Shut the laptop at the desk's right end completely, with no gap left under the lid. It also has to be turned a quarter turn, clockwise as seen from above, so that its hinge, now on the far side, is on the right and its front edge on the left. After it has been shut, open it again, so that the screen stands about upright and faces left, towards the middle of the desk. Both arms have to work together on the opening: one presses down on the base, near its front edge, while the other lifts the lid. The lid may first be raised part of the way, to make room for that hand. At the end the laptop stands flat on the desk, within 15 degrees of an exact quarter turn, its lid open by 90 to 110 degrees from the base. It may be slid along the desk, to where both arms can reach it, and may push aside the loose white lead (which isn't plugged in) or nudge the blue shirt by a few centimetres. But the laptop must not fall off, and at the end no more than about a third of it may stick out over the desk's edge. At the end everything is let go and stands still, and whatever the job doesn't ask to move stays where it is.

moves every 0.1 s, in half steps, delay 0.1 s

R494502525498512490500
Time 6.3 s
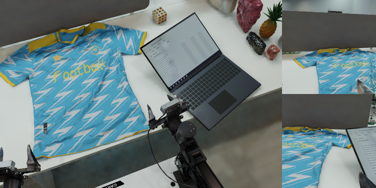C559 R515734387452500588588498548088 L394723336488488598599498512088

R488502549495522481500
R488486564501532477500
R491468568509534480500
R491472568507534479500
R491476568505534478500
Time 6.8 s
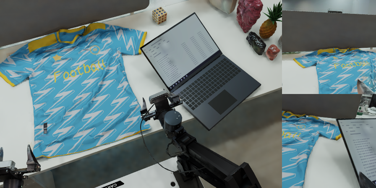C559 R511739399469514594593484533088 L394723336488488598599498512088

R489480567503534477500
R487484566503534477500
R488488564501534477500
R488490564501532477500
R489494563499532478500
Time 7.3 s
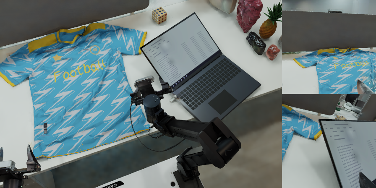C559 R507739415496519598592463511088 L394723336488488598599498512088

R487496562499532478500
R487500562498532475500
R488504560497532472500
R488504560497534472500
R490504559496534474500
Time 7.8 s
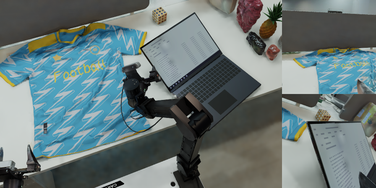C559 R503740430524520595583445491088 L394723336488488598599498512088

R491506553496530474500
R494504545496526479500
R496502535497524481500
R500496520500516489500
R503496514499512491500
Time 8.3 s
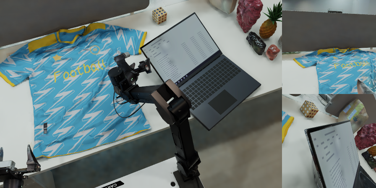C559 R500743442544517588569431479088 L394723336488488598599498512088

R501494518501512492500
R499496517499512491500
R498496514499512491500
R501494513501512494500
R501496513501512494500
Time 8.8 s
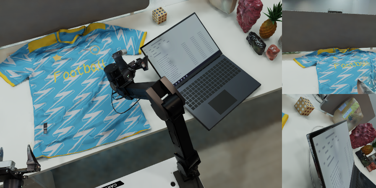C559 R499744446551515585563427475088 L394723336488488598599498512088

R502494512501510494500
R501494509501508494500
R503492503502506496500
R503492499
R503490499
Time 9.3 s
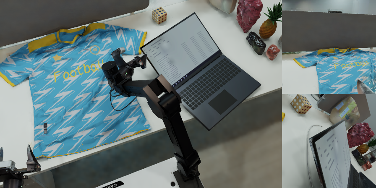C559 R499745448555514582559424473088 L394723336488488598599498512088

R503490499
R503490499
R503494499
R500496500
hold
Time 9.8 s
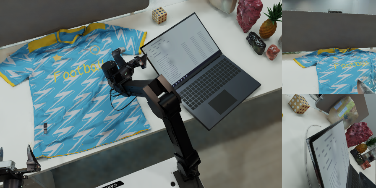C559 R499744448556513582559424472088 L394723336488488598599498512088

hold
hold
hold
R523500518
R547500537
R553502544
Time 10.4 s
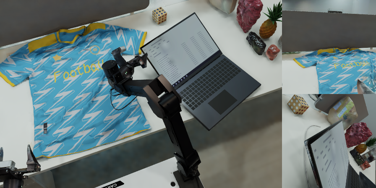C559 R501743450557513581558424471088 L394723336488488598599498512088

R553496544501500503500
R549494543
R540494534
R528476510506498507500
R518458488509498508500
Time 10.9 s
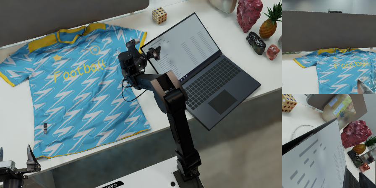C559 R515743459559513580558424470088 L394723336488488598599498512088

R519446476514498517500
R531432468523506523500
R541422465531512530500
R547418466533514534500
R551420463532514533500
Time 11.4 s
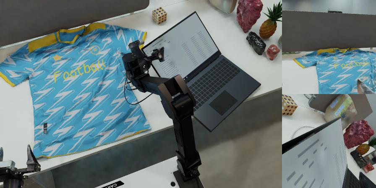C559 R517737453553516583566431471088 L394723336488488598599498512088

R551424461532516533500
R556430456532516533500
R557434453533516534500
R564436447535516536500
R568438442535518536500
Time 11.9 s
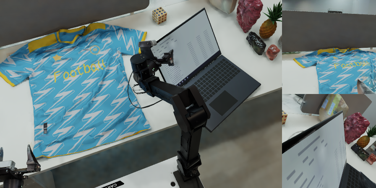C559 R525727443552516584577449462088 L394723336488488598599498512088

R556450461528518527500
R557456459528518527500
R564458447532518533500
R567458444531520530500
R570466443525520532500
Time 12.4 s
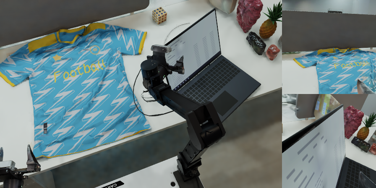C559 R533722433551516584584470455088 L394723336488488598599498512088

R572470439522520535500
R572474439518520534500
R572482439512518529500
R572486437507518525500
R576488433502518520500
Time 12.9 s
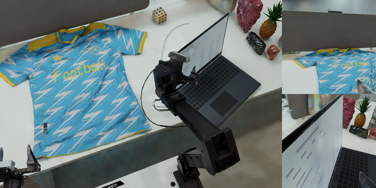C559 R544719421550523584587491451088 L394723336488488598599498512088

R562490450502518512500
R565498449497518507500
R568506442493514506500
R577512431490514504500
R559510449493514501500
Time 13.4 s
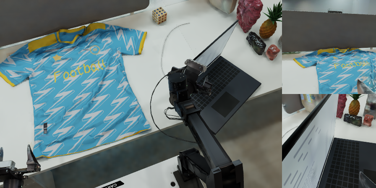C559 R555720409547532582587500450088 L394723336488488598599498512088

R553520453488510502500
R557530448485508505500
R563538438483508504500
R546530454487506501500
R540538458482504501500
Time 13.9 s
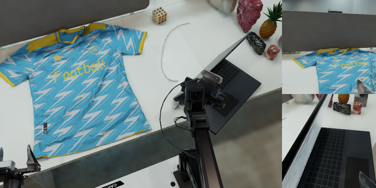C559 R566724398547540579585503447088 L394723336488488598599498512088

R540548456481500505500
R547562446476500505500
R532550461479500504500
R526558465478500506500
R527570462477498508500
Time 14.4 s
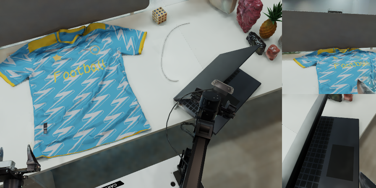C559 R574731390545548575585503447088 L394723336488488598599498512088

R533586453474498511500
R517570466477496508500
R507572473479496513500
R507582473480498517500
R510596467478498521500
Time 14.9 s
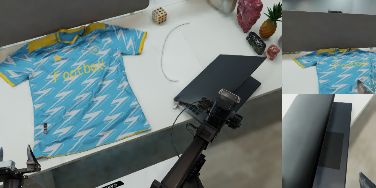C559 R581742383544558569584502445088 L394723336488488598599498512088

R505596472480498522500
R500594478482498521500
R496578483486498518500
R497566488489500515500
R497556492491500511500
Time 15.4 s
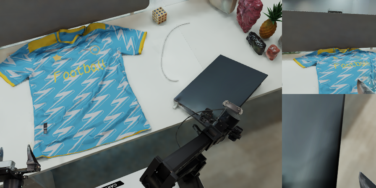C559 R584760378537571560582507443088 L394723336488488598599498512088

R495552491491500511500
R494540493494500508500
R494534493494500508500
R493532495495498507500
R493530495495498507500
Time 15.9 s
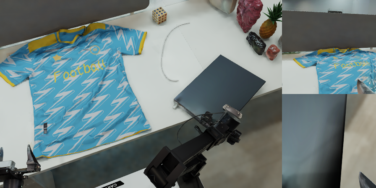C559 R584768377534575557581508441088 L394723336488488598599498512088

R493528495495498507500
R492526494495500507500
R492526494496500505500
R492526494496500505500
R492524494495500507500
